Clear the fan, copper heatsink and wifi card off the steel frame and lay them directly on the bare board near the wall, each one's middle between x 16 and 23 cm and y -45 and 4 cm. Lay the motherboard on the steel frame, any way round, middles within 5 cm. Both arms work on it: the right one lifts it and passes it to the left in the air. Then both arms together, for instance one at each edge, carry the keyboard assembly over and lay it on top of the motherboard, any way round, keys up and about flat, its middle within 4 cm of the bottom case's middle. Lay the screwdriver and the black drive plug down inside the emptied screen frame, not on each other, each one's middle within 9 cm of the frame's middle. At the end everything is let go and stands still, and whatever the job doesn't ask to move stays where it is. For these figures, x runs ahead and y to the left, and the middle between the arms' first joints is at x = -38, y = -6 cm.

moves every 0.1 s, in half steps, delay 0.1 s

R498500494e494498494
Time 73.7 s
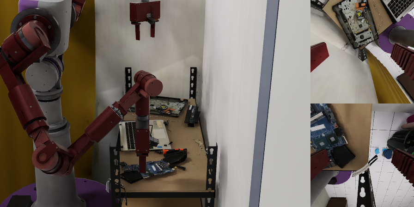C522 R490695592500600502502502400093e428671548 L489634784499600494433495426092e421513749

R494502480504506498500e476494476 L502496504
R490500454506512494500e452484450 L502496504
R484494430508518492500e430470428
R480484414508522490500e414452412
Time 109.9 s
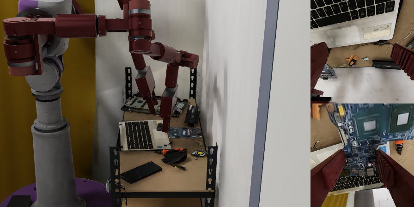C522 R512701678491600501480499402042e488588599 L500692706530595495513501599092e455536741

R506502612500510500490
R502502582500506500490 Le510502510
R498500552500504500490 Le512502512
R498500522
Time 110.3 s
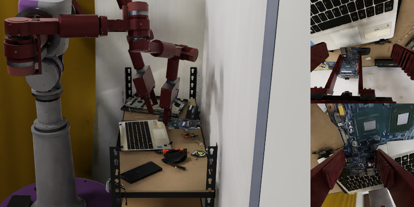C522 R513701698491600502474499403042e487593617 L499691706530595494517501598092e455535741

R500500506e500512500
Re500510496
hold
hold
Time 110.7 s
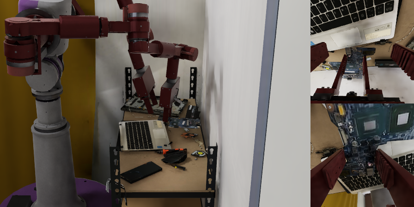C522 R513701699491600502474499404042e486595619 L499691706530595494518501598092e455535742

hold
hold
hold
L508506498
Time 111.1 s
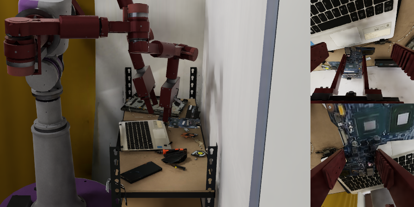C522 R513701699491600502474499404042e486595619 L499691706530595494518500598092e456536742

L514512496
L524528494
L532538494
L528540496
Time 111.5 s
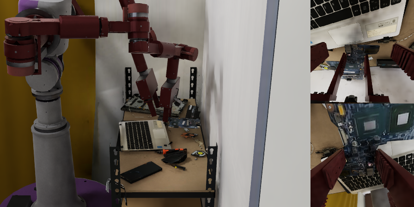C522 R513701699491600502473499404042e486595619 L503695704530595493517502599092e459539742

L522538496
L514528496
L506516498e518518506
L502506498e514510508
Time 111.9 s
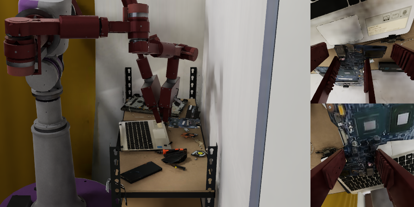C522 R513701699491600502473499404042e486595619 L507702704530595494517501599092e464546741

hold
hold
hold
hold
L500500500502500500460
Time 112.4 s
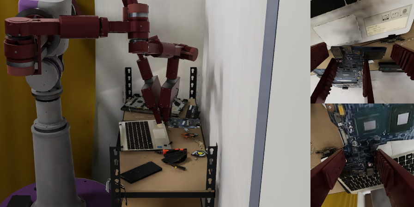C522 R513701699491600502473499404042e486595619 L508702704530595494517500598092e465547741

L500500500502500500460
L500500500500500500460
L500500502500500500460
L500500500500500500460
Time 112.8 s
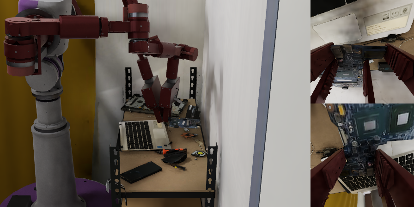C522 R513701700491600502474499404042e486595619 L508702704530595495517500599070e465547741

L502500500500500500460
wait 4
R500500500500500500514
hold
R500500500500500500496
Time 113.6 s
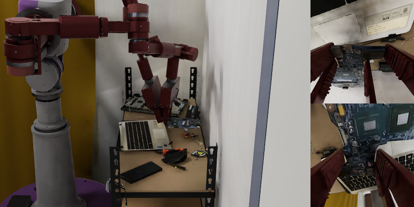C522 R513701699491600502473499404051e486595619 L508702704530595495517500598070e465547741

R500500500500500500485
R500500500500500500494
hold
hold
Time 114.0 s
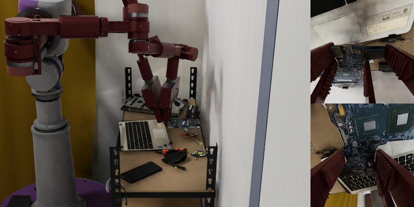C522 R513701699491600502473499404043e486594619 L508702704530595495517500599070e465547741

hold
R500488500
R500476500
R500464500
R500456502 L498500502
R502470500e502496490 L488500524496492500490
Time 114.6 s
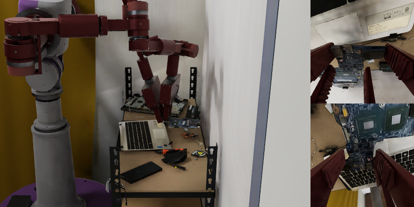C522 R513696699491600501473499404043e486592618 L508702703530595494517500598070e465546742

R502486500e502508490 L480500546494486502490
R506498490502490498500 L468498580490478502490e484472512
R508504482500478496500 L458498602486472502490
R516520472500466490500 L454498612488472502490
